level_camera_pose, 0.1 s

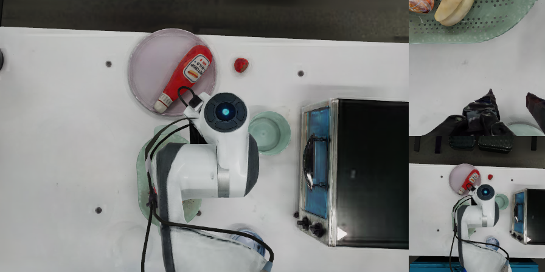R 67 927 16, 3 99 -10, -5 10 99, 34. Camera 1058, 3 100 4, 100 -3 0
R517732254503599490495510599034

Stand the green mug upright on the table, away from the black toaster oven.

R524732259503599489488511599035
